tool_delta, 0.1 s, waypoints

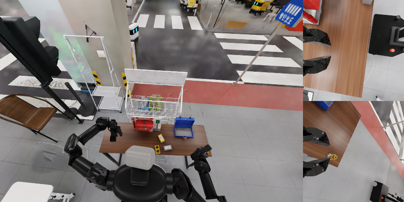R 550 1218 325, 64 69 34, 46 1 -89, 35. L -322 1161 456, 0 100 0, -100 0 -8, 27. Camera 1357, 1 79 62, 100 -1 0

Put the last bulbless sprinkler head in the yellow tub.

R501522514496497502499 L500500500500500500501
